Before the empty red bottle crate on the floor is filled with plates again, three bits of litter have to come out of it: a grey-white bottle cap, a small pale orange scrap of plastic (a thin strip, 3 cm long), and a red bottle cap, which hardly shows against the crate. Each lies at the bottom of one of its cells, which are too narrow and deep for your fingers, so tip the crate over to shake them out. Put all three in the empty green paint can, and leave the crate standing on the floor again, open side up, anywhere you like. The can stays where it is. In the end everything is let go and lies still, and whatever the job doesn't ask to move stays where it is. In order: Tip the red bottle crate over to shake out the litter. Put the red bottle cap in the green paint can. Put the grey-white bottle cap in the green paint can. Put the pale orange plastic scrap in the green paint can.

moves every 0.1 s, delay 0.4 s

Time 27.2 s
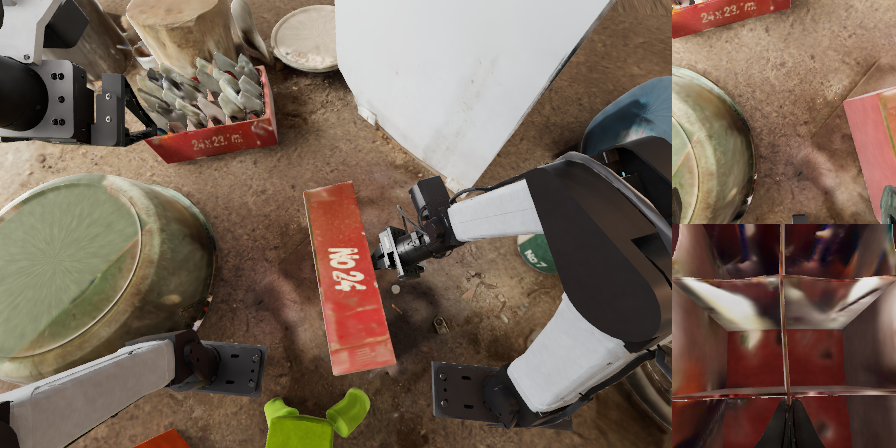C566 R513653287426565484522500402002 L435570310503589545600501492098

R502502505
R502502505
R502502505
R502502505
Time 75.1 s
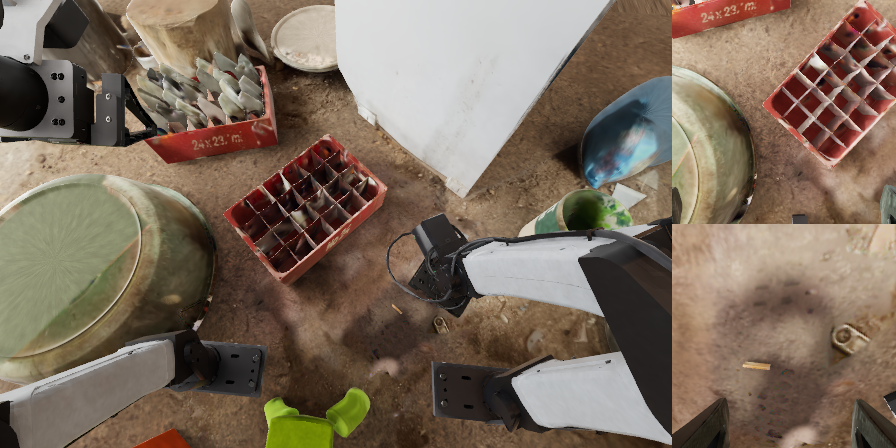C566 R548667275507600504580497440062 L435570310503589545600501492098

R480524496497504502500
R484516499498504502500
R488515501499503502500
R491516502
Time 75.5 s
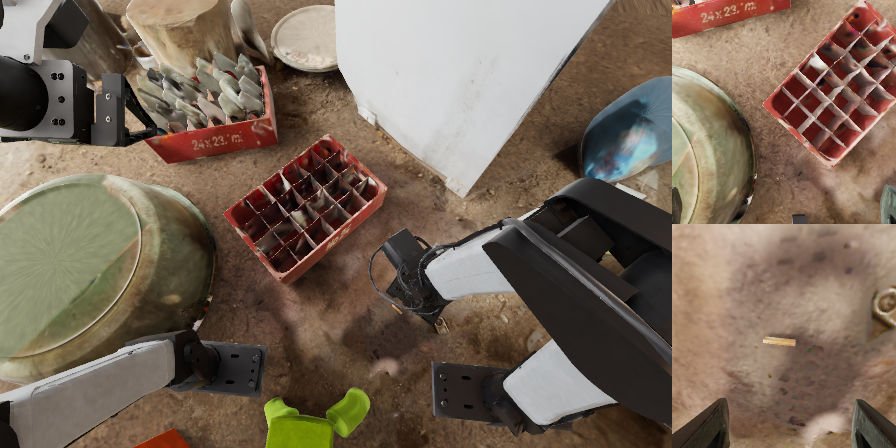C566 R539673273503600501579498439062 L435570310503589545600501492098

R493517502
R494515501
R494514502
R494513502
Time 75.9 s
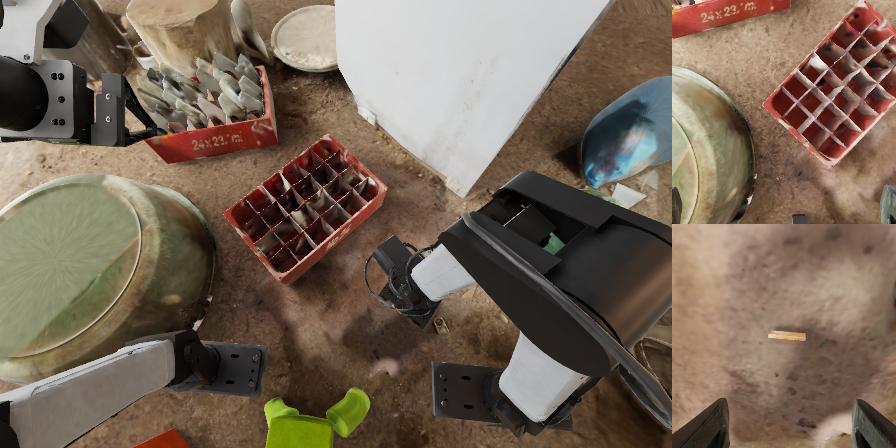C566 R536678272501600500578499437062 L435570310503589545600501492098

R494514502
R495513501
R495510501
R495507501
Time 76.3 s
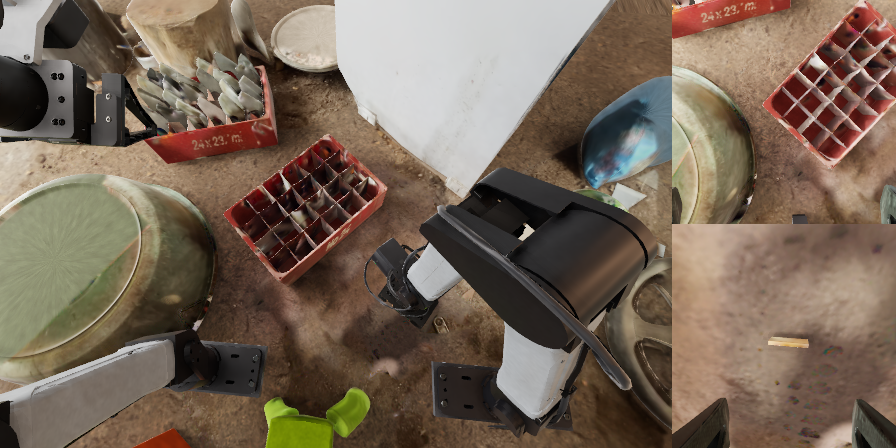C566 R536681272501600499578499437062 L435570310503589545600501492098

R494506502
R494506502
R494506502
R496505500
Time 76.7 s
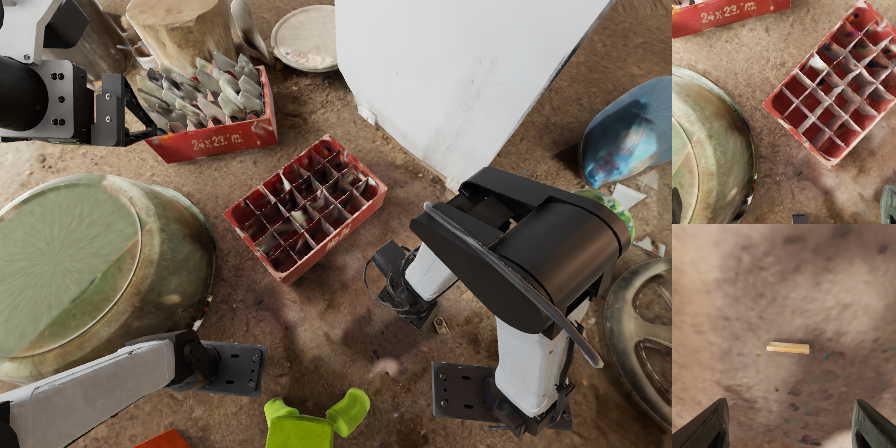C566 R536683272501600499578499437062 L435570310503589545600501492098

R498503500
hold
hold
hold
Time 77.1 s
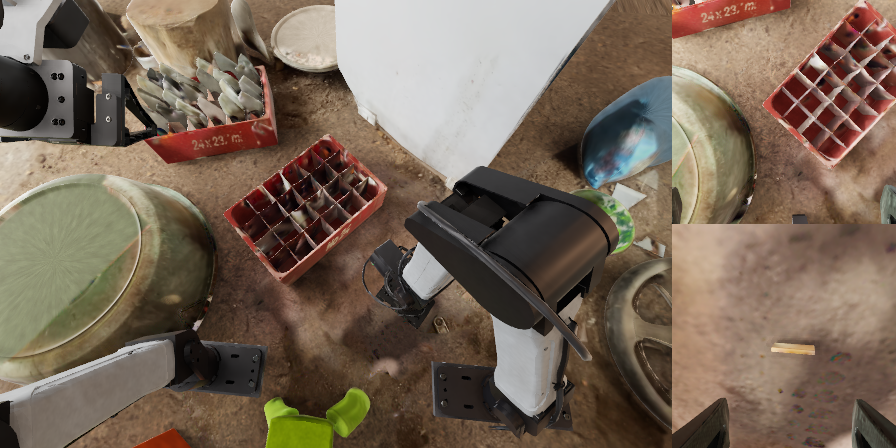C566 R535684272501600499577499437062 L435570310503589545600501492098

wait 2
R499509500
R499519501
R500525499
R502526498
R502522498
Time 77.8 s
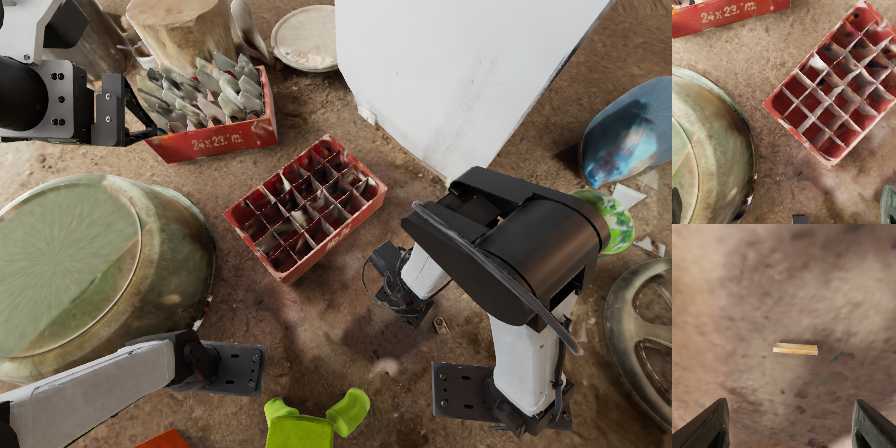C566 R534685272501600499577499436062 L435570310503589545600501492098

R501519498
R501514498
R501511498
R501508498
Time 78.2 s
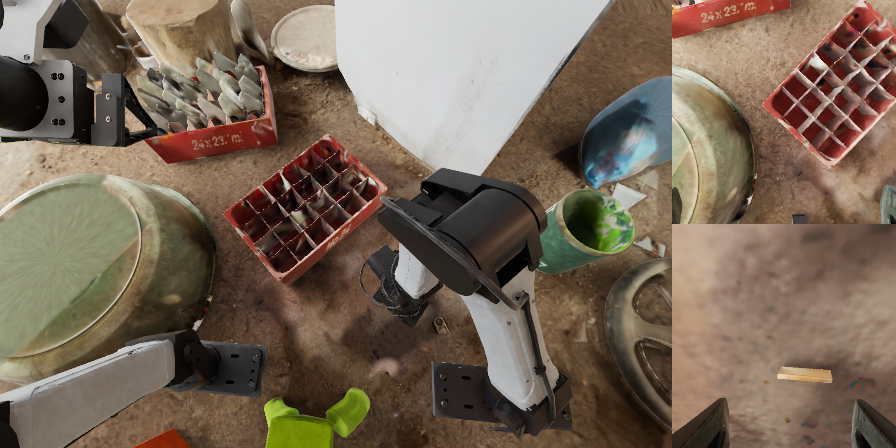C566 R534695273500600500577499436062 L435570310503589545600501492098

R502506498
R502504498
R502502499
R501501499499500499495
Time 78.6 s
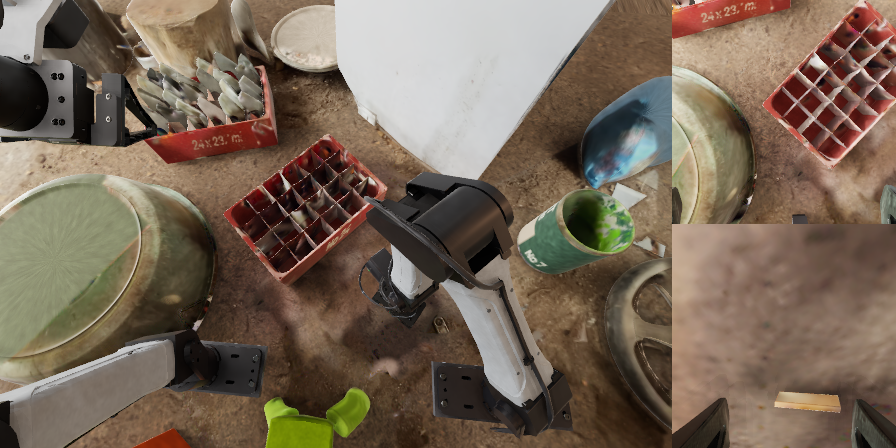C566 R534699273500600499577499436062 L435570310503589545600501492098

R501501499499500499495
R502501498499500499490
R503500496499500499490
R503500496499500499490
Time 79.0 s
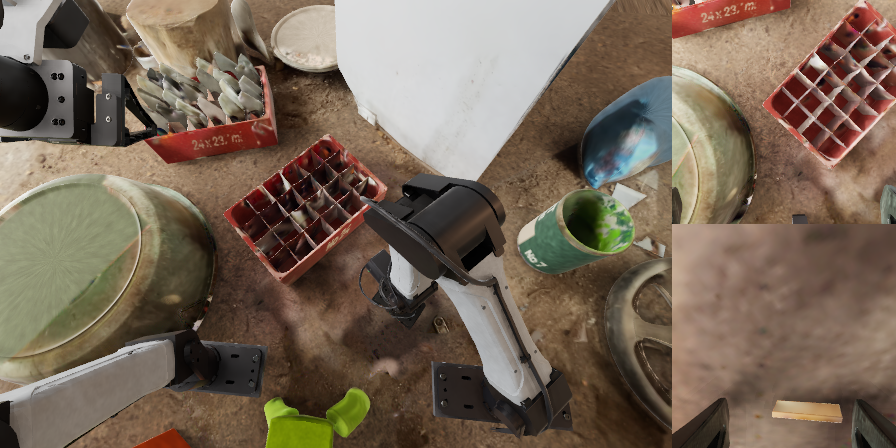C566 R533700273500600500577499436060 L435570310503589545600501492098

R503500496499500499490
R503500497499500499490
R503500497499500499490
R502500498499500499490
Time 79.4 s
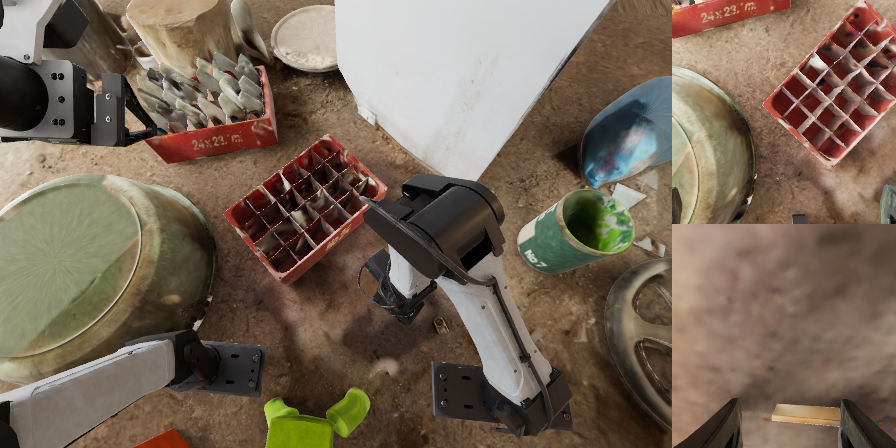C566 R533700273500600500577500436048 L435570310503589545600501492098

R502500498500500499493
hold
hold
hold
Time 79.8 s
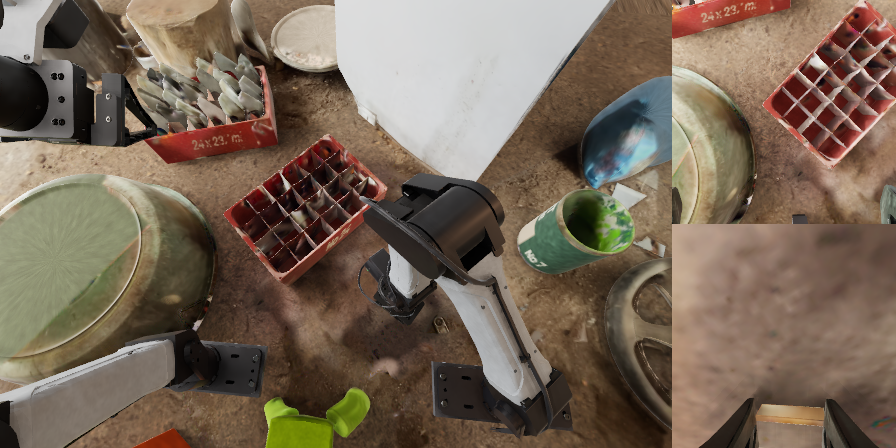C566 R533700273500600500577500436033 L435570310503589545600501492098

R500492501500500500505
R500483501
R507470504502500500500
R509458512505500501500
R518462518507500500500
R529470521508499498500
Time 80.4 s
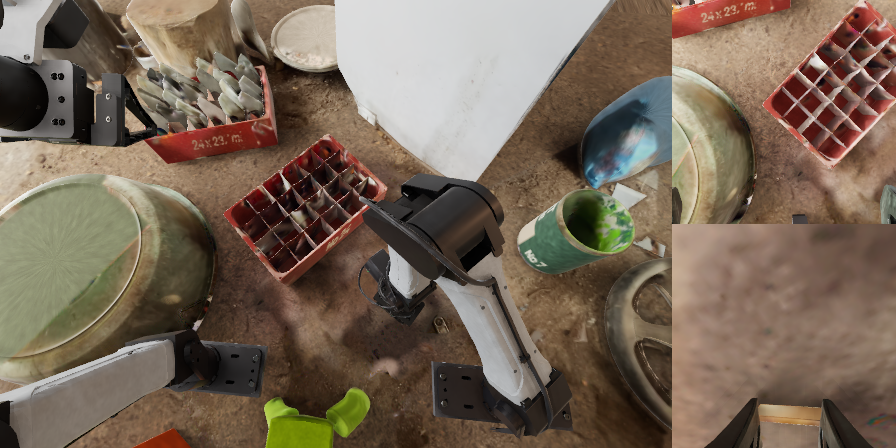C566 R534700272502600498577497436031 L435570310503589545600501492098

R538477520508498496500
R530483515507496496500
R531485516507496496500
R535485517508496496500
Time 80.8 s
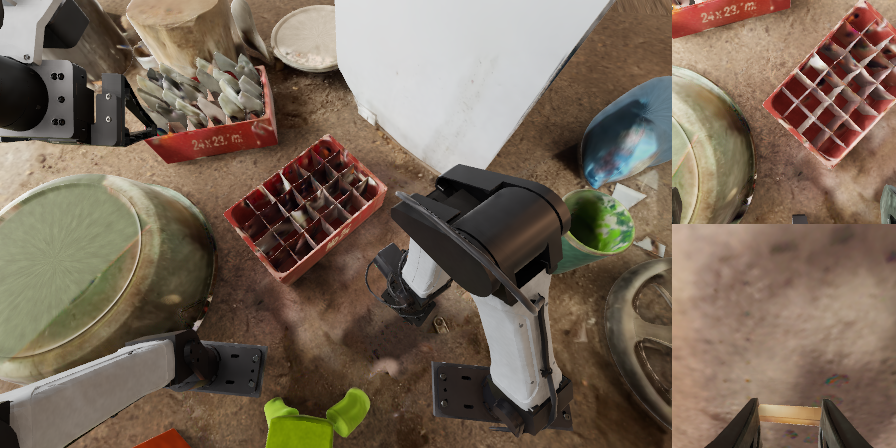C566 R538690272502600499576498435031 L435570310503589545600501492098

R541483520509496495500
R531486519508495496500
R531485519508494495500
R535484520508495495500
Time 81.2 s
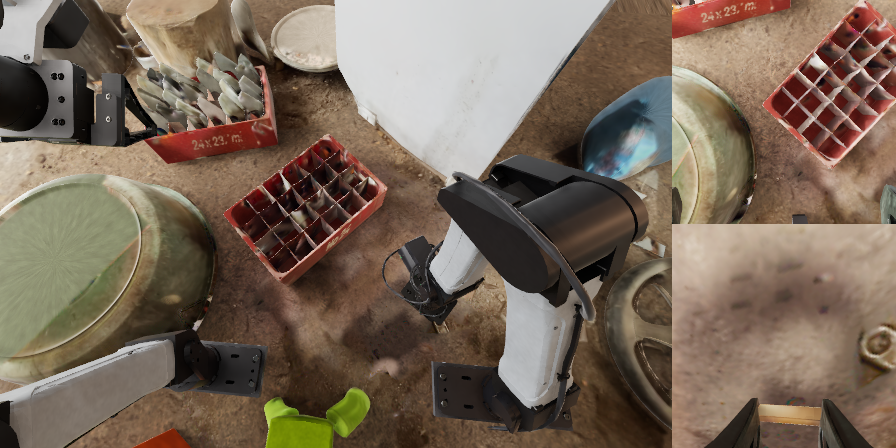C566 R549685274506600501574496433031 L435570310503589545600501492098

R542482521509496494500
R533485519508495495500
R532483517508494494500
R535480517508494494500
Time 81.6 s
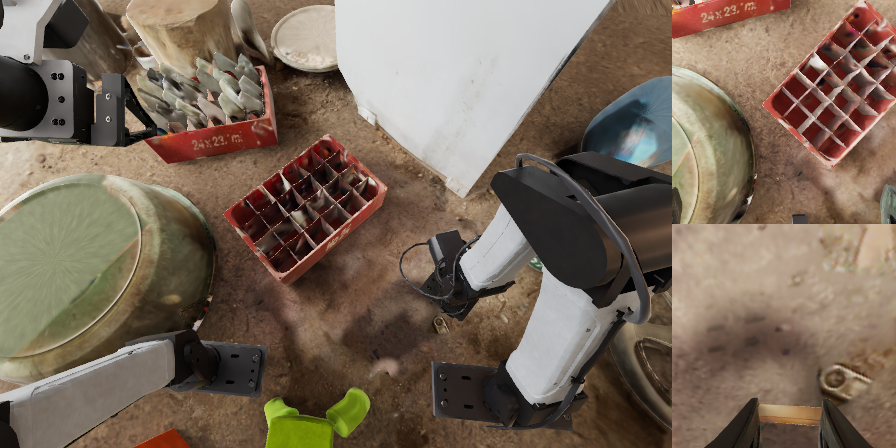C566 R560682276509599505574497433031 L435570310503589545600501492098

R542476519509496493500
R533480516507495494500
R539474514506495493500
R548466516506495493500
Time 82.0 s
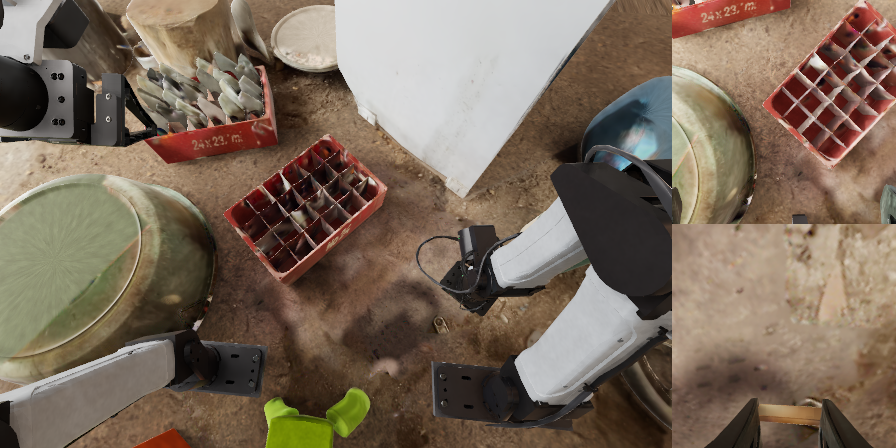C566 R570679280512599510573498432031 L435570310503589545600501492098

R558455523509496492500
R560449531512494491500
R559446532512493491500
R559446530512493491500
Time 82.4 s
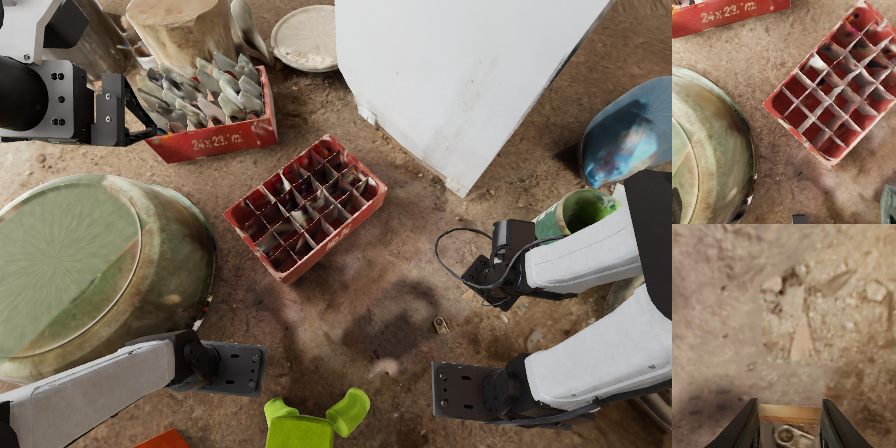C566 R584672281516598513572498431031 L435570310503589545600501492098

R559445529512493491500
R559444528511494491500
R553447526511494492500
R548450524511494492500
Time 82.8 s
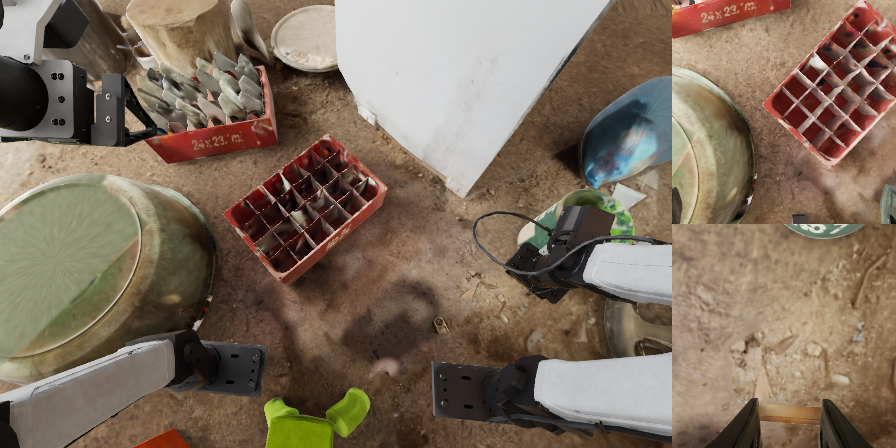C566 R600660286523595519571497430031 L435570310503589545600501492098

R532463518509494494500
R518474513507495495500
R509481510505496496500
R508483509505497497500
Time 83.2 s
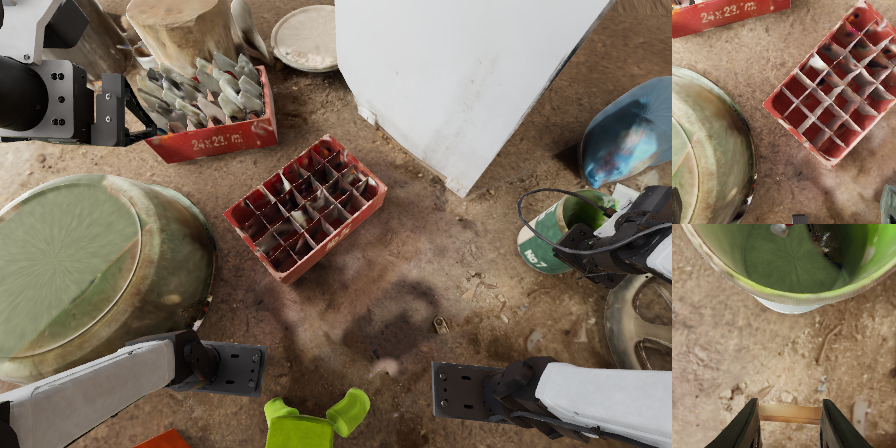C566 R617647292528592526571498430031 L435570310503589545600501492098

R508483508505497497500
R508483509505498497500
R507484508504498497500
R505489505503499498500
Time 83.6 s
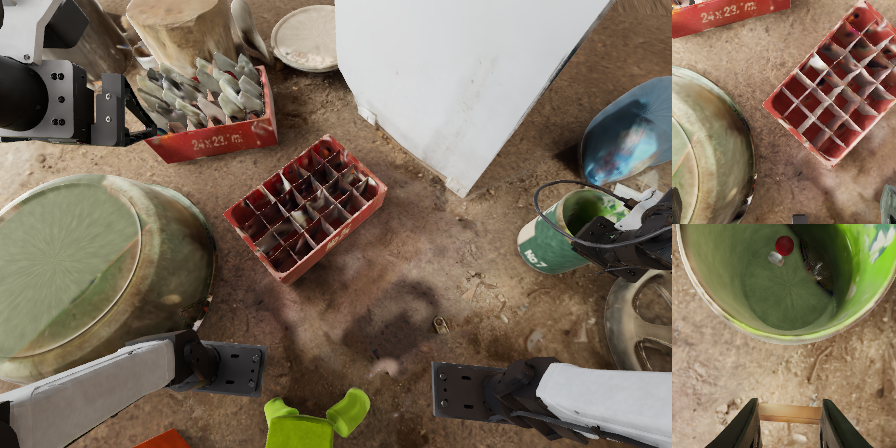C566 R621644293529591529573498432031 L435570310503589545600501492098

R503495502
hold
hold
hold
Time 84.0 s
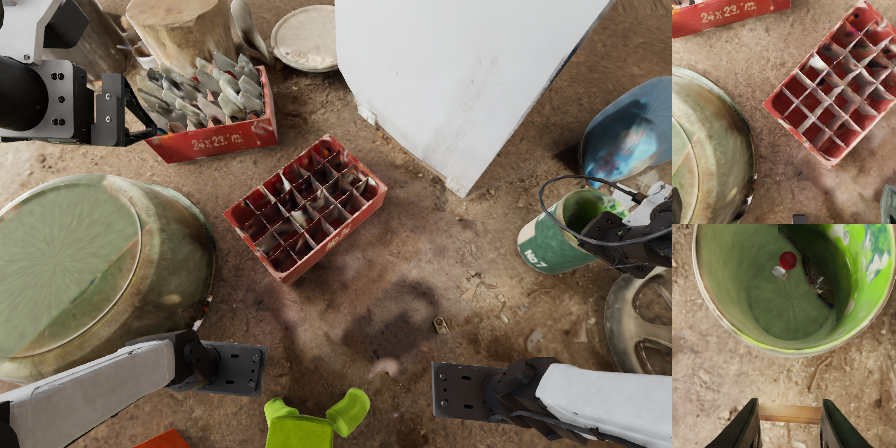C566 R623640295530590532574499433031 L435570310503589545600501492098

R510504510501500498500
R519507521503500497500
R527513529504500496500
R527520528502501498500
R526522527502501498500
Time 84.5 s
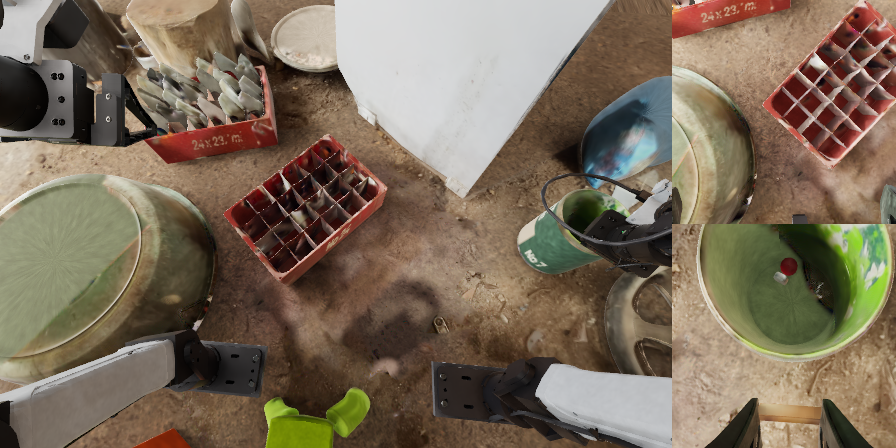C566 R624639296531589534575499434031 L435570310503589545600501492098

R519518520
R518522519501501499500
R520527521501501499500
R523533524501501499500
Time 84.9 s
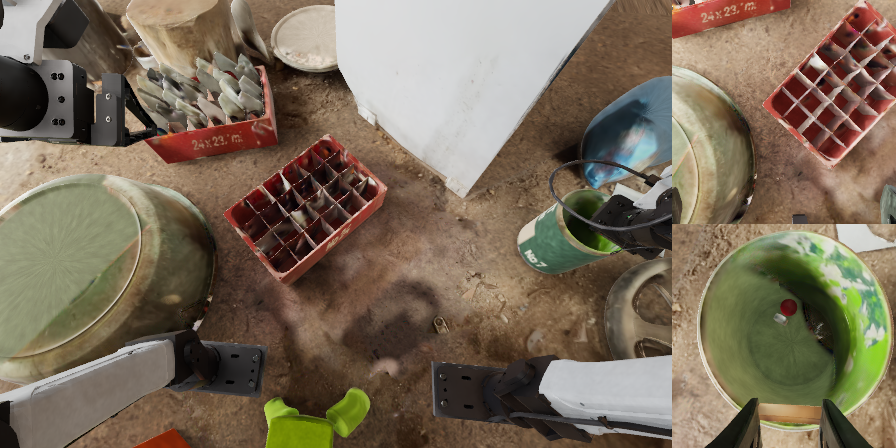C566 R632641306536585539575499434031 L435570310503589545600501492098

R515530515
R511535511
R511540511
R512549511
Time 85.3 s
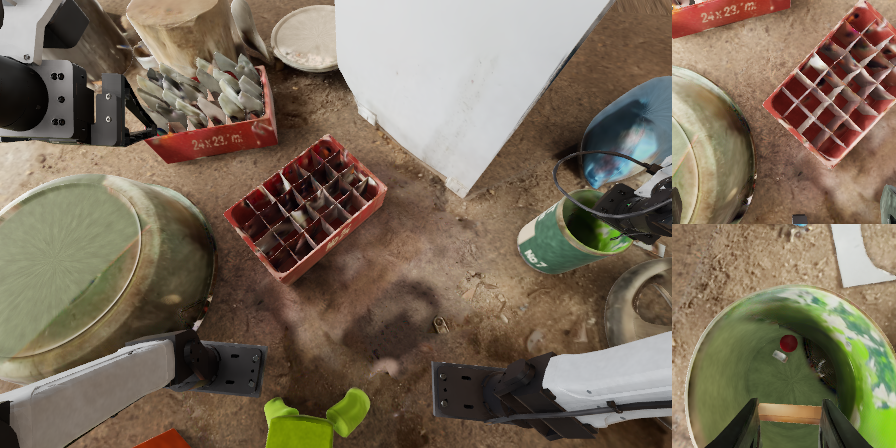C566 R641646316539582543575499434031 L435570310503589545600501492098

R506544505
R504544503
R504545504
R502539501
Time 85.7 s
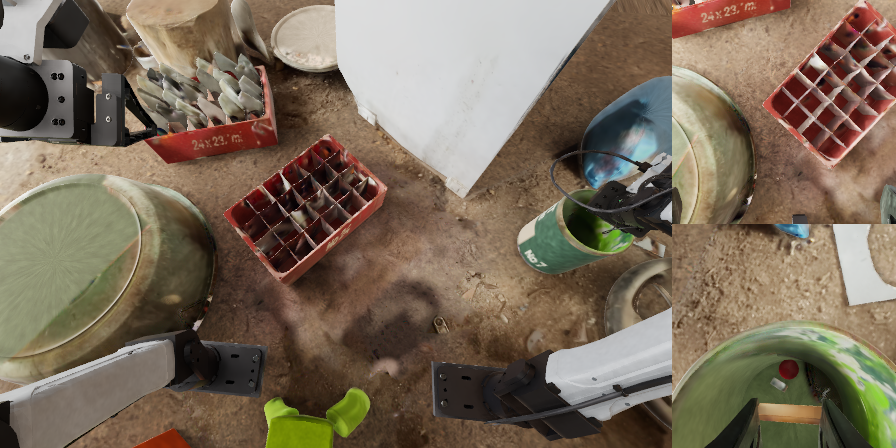C566 R645653320540581544575499434031 L435570310503589545600501492098

R498539496498501502500
R498535497
R498532496
R496530494497501502500
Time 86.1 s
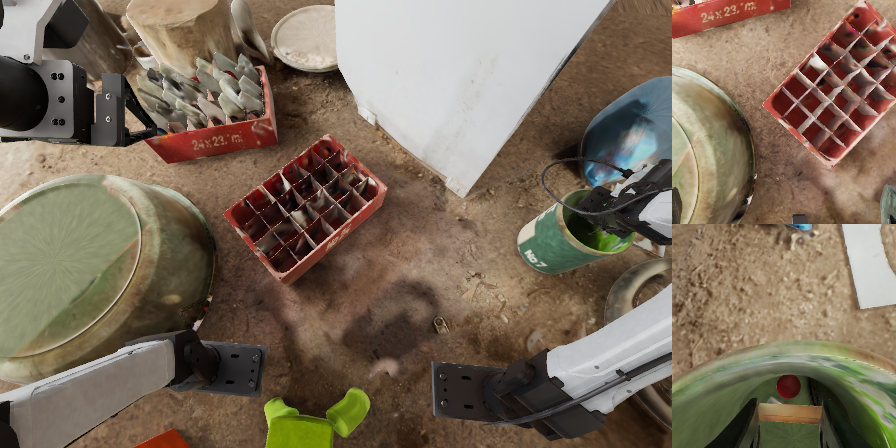C566 R648664323539581543575499434031 L435570310503589545600501492098

R497523495498501502500
R498518496
R497516496498501501514
R497516495498501502514
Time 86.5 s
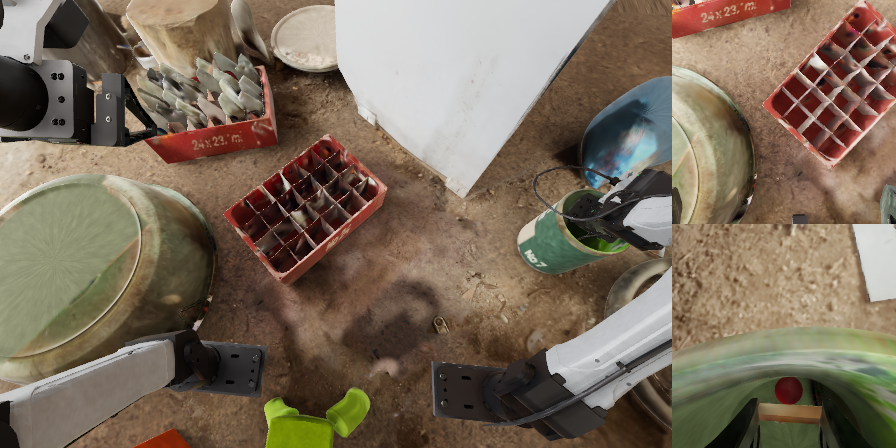C566 R648671323540581543575499434031 L435570310503589545600501492098

R497516495498501502508
R496516495
R495516494
R496514495
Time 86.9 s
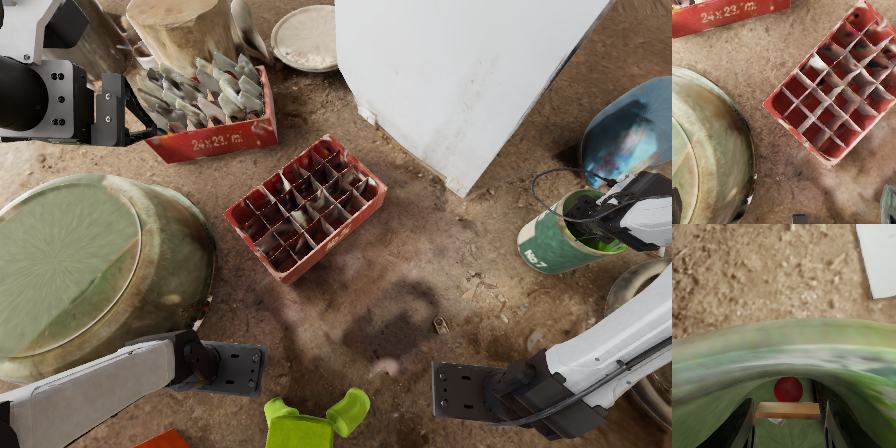C566 R649673324540581543575499433040 L435570310503589545600501492098

R497497496
R498483498
R496462495
R496440494
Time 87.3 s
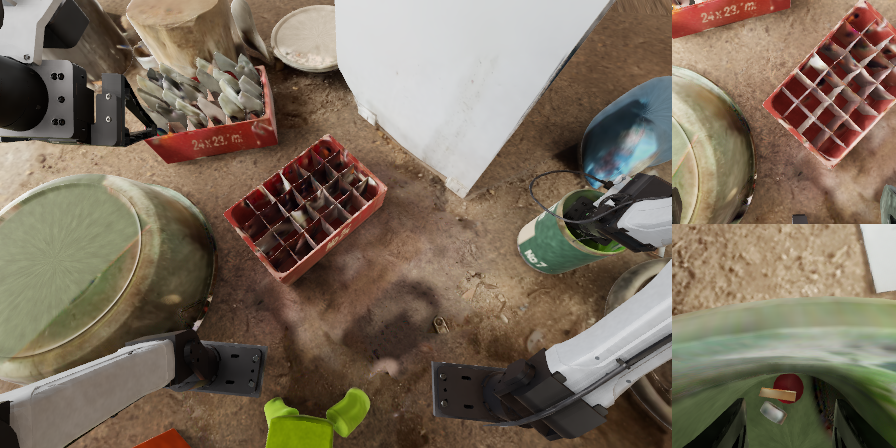C566 R648676323538582542575499433044 L435570310503589545600501492098

R494424492503500497500
R490423489504500496500
R482434479501500499500
R476443473499500501500
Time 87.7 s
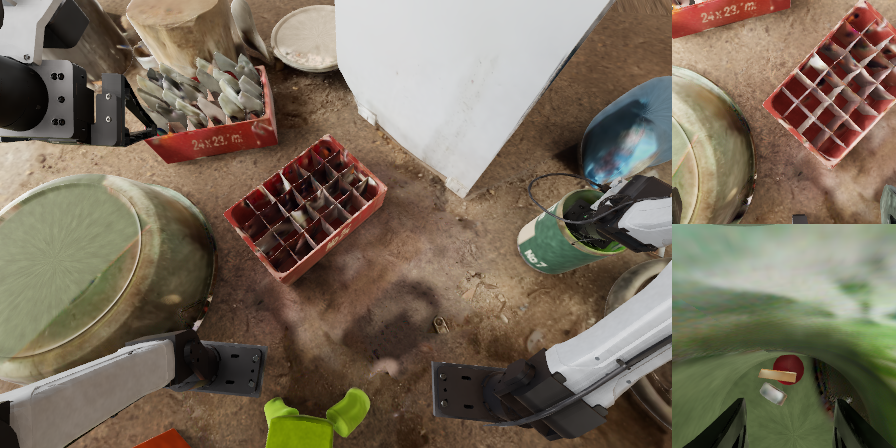C566 R646671320536585539575499434044 L435570310503589545600501492098

R473447470497500503500
R472448469496500504500
R482463479
R491479490
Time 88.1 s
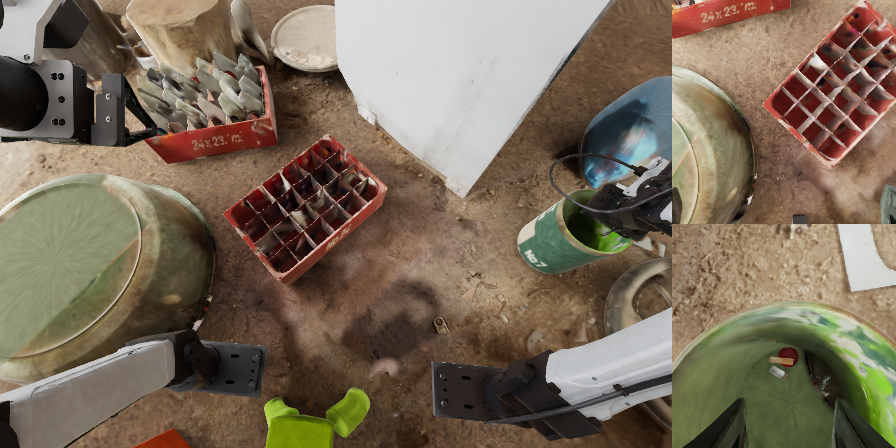C566 R643651317537584540575499433044 L435570310503589545600501492098

R494494493
R493498493
R493498493
R493498493
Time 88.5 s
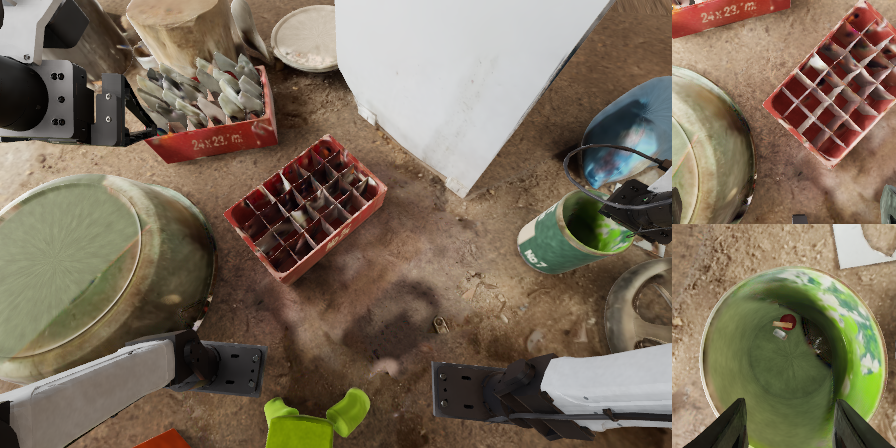C566 R636637310534586537575499433044 L435570310503589545600501492098

R495497495
R498495498
R499497499
hold
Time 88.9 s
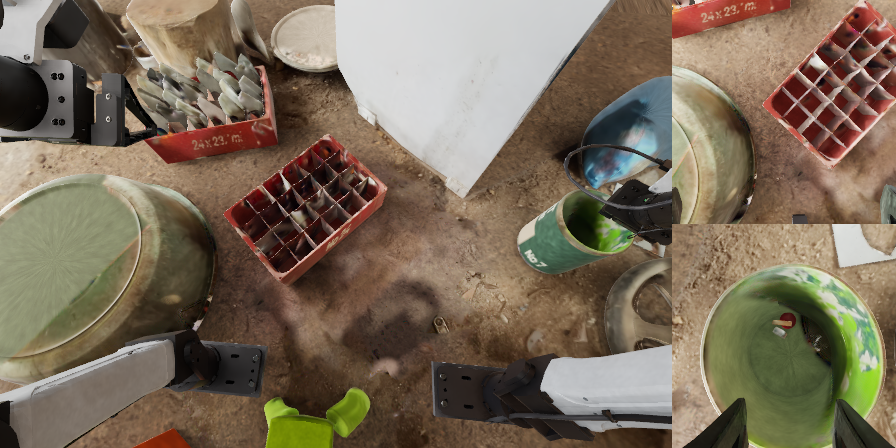C566 R636637309533587536575499433044 L435570310503589545600501492098

hold
hold
hold
hold
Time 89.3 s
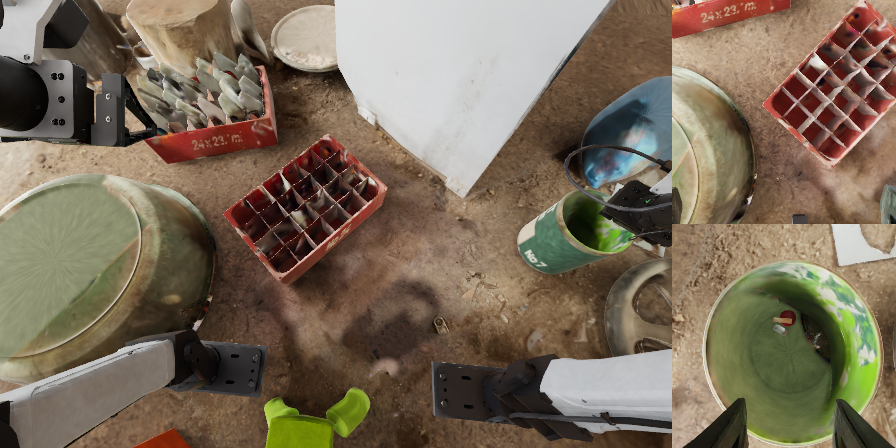C566 R635636308534587537575499433044 L435570310503589545600501492098

hold
hold
hold
hold
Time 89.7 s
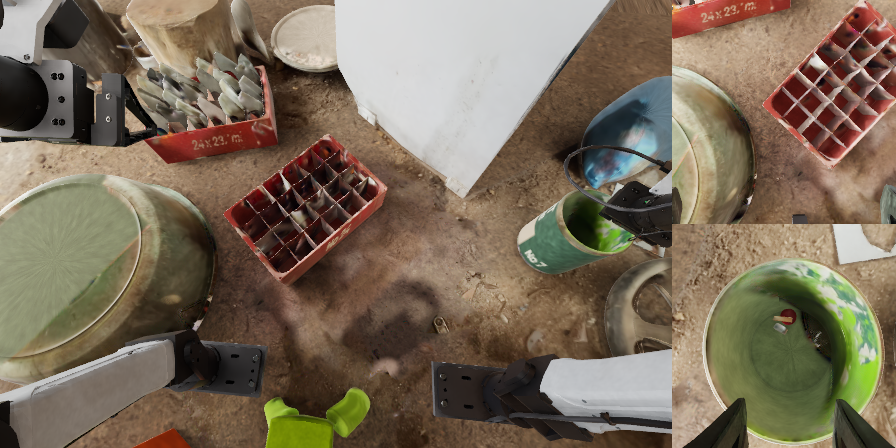C566 R635636308533587537575499433044 L435570310503589545600501492098

hold
hold
hold
hold
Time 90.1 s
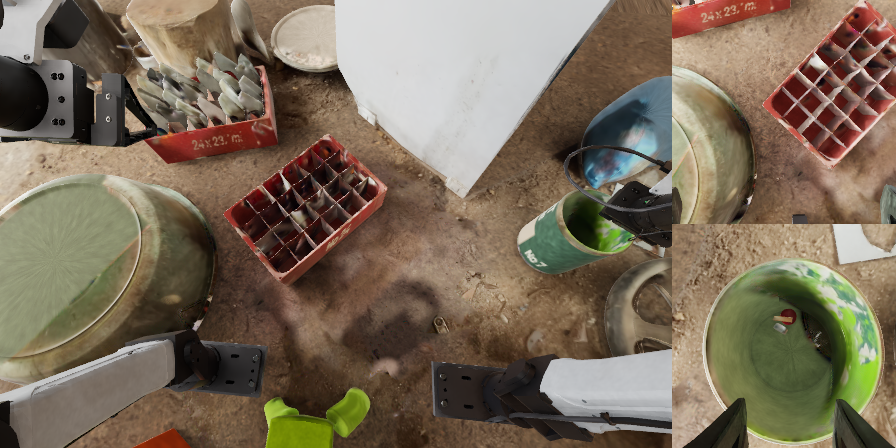C566 R635636308533587537575500433044 L435570310503589545600501492098

hold
hold
hold
hold
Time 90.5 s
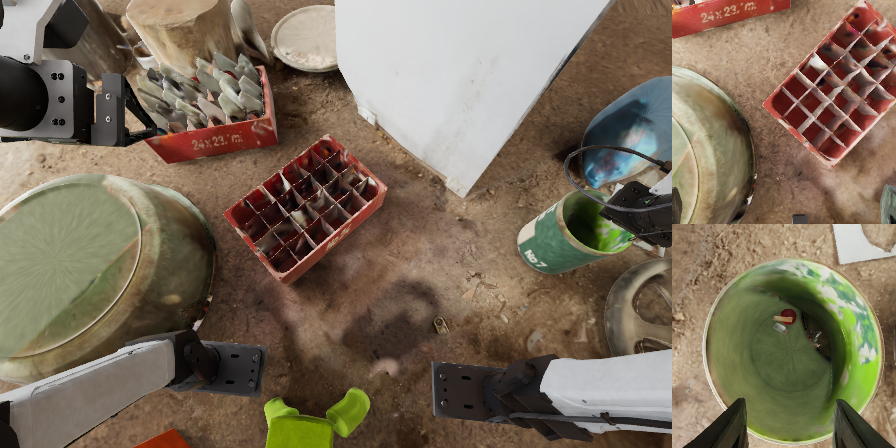C566 R635636308533587537575500433044 L435570310503589545600501492098

done
